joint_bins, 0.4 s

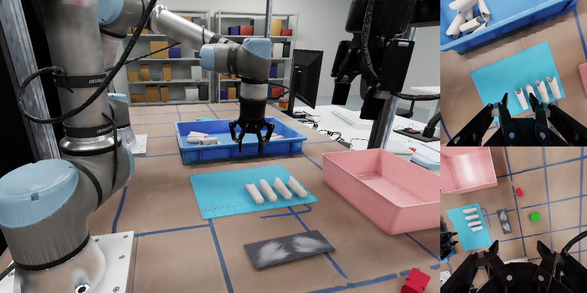R joints 65 -89 86 -83 -91 -13, 496 -461 350, -7 1 -100, -21 -98 0, 87. L joints -125 -117 -85 -70 95 -106, 468 -88 137, 1 9 -100, 94 -33 -2, 53. Camera 213 -791 448, 20 90 -37, 98 -22 1

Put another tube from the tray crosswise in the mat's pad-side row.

128 128 128 128 128 128 254 156 154 91 140 125 199 151
